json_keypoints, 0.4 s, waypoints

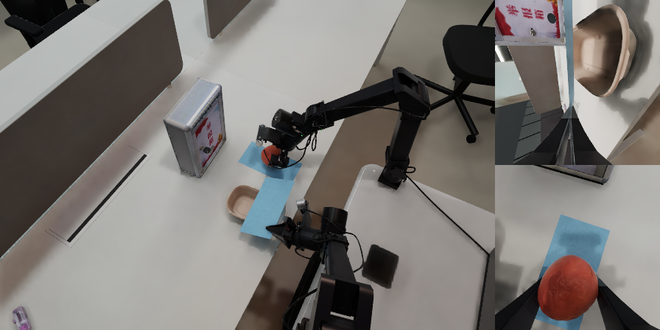R 373 -139 43, 41 18 -90, 40 -92 0, 69. L 232 111 94, 90 14 -41, -40 -5 -91, 2. Camera 104 419 956, 30 -44 -85, -83 -56 0
{"right": {"points": [324.5, -161.1, 150.0, 355.4, -98.4, 42.7, 391.0, -180.3, 42.3]}, "left": {"points": [123.9, 94.5, 142.6, 228.0, 110.7, 84.1, 236.6, 111.8, 103.7]}}

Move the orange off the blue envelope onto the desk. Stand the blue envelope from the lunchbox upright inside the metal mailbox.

{"right": {"points": [303.0, -232.1, 189.4, 349.2, -181.3, 82.5, 364.1, -263.8, 82.6]}, "left": {"points": [125.9, 112.5, 182.2, 231.1, 123.9, 124.8, 238.9, 126.3, 143.0]}}
